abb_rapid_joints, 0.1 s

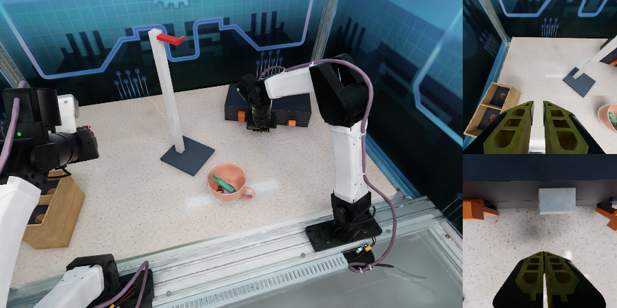R joints 19 115 79 -41 17 41, 413 -214 42, 30 -20 -93, -41 -91 6, 0. L joints -8 46 59 -52 -6 -6, 248 285 277, 77 1 -64, 0 -100 0, 14. Camera -225 73 694, 64 -17 -75, -26 -96 0
T_ROB_R: MoveAbsJ [19.5,115.0,79.2,-40.5,17.1,40.7], vmax, fine, tool0;
T_ROB_R: g_MoveTo 0.0;
T_ROB_L: MoveAbsJ [-8.3,46.4,59.0,-52.3,-6.3,-6.1], vmax, fine, tool0;
T_ROB_L: g_MoveTo 14.4;

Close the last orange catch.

T_ROB_R: MoveAbsJ [14.7,107.3,69.4,-34.5,13.4,35.2], vmax, fine, tool0;
